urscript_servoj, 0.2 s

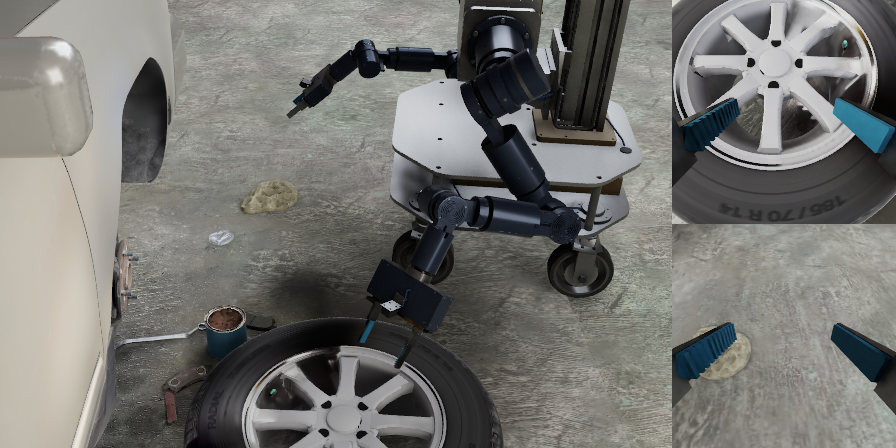R joints 112 -90 73 76 -10 -52 -156, 637 -412 217, 73 -1 -68, -3 -100 -2, 92. L joints -55 -90 65 -139 5 75 -33, 274 701 257, 38 46 -80, 77 -64 0, 91. Torso joints 21. Base. Camera 219 1868 1352, 10 -82 -56, -99 -12 0
servoj([1.9464, -1.5795, 1.2740, 1.3265, -0.1815, -0.9087, -2.7306]) # right
rq_move(1) # right
servoj([-0.9616, -1.5661, 1.1318, -2.4245, 0.0897, 1.3128, -0.5781]) # left
rq_move(2) # left
set_torso([0.021])
set_base([0.000, 0.000, 0.0000])

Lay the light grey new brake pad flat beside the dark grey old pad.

set_base([0.010, 0.002, -0.0187])
